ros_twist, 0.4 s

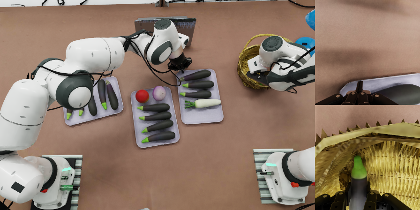R 457 -539 34, 5 -39 -92, 62 74 -28, 29. L 507 -100 28, -8 -32 -94, 10 -94 32, 0. Camera -28 45 1025, 32 0 -95, -2 -100 0

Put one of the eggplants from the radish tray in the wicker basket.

right_twist: {linear: {x: -0.009, y: 0.013, z: 0.089}, angular: {x: 0.00, y: 0.00, z: 0.00}}
right_gripper: {position: 0.000}
left_twist: {linear: {x: 0.000, y: 0.000, z: 0.001}, angular: {x: 0.00, y: 0.00, z: 0.00}}
left_gripper: {position: 0.000}
